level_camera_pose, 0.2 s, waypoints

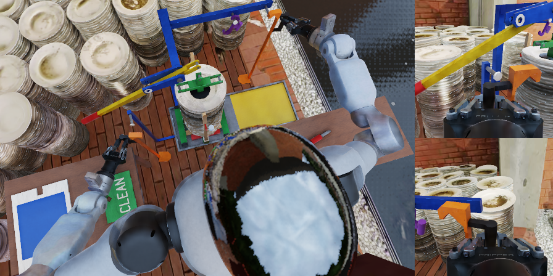R 334 849 739, -47 41 78, 87 7 49, 21. L -350 939 227, 20 34 92, 98 -2 -21, 21. Camera 1474, 0 97 23, 100 0 0
R584712435453541578587507549021 L413735307520534592598498479021

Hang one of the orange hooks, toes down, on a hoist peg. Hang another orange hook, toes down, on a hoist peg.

R583712435452541578587508549000 L409735307517533593598496483000
